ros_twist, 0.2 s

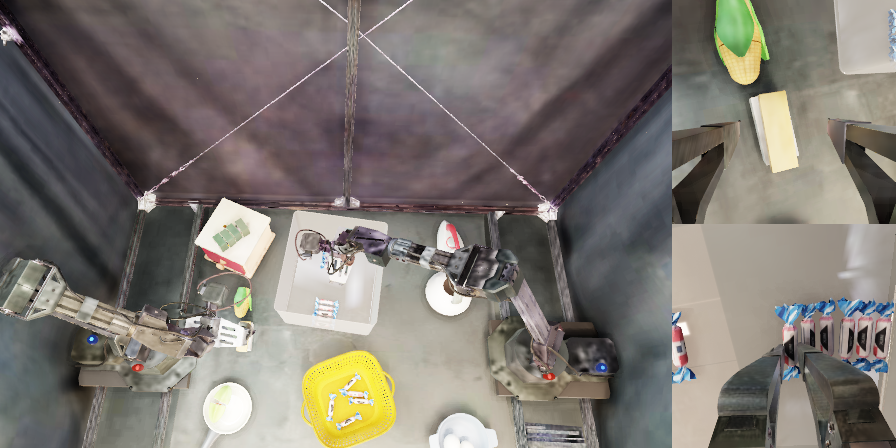R 232 30 28, 3 26 -96, 99 -13 -1, 9. L 44 263 86, 36 -32 -87, -21 -94 26, 62. Camera -220 12 1243, 43 1 -90, 2 -100 0

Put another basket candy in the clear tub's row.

right_twist: {linear: {x: 0.001, y: 0.000, z: -0.002}, angular: {x: 0.00, y: -0.02, z: 0.00}}
right_gripper: {position: 0.024}
left_twist: {linear: {x: 0.000, y: 0.000, z: 0.000}, angular: {x: 0.00, y: 0.00, z: 0.00}}
left_gripper: {position: 0.062}
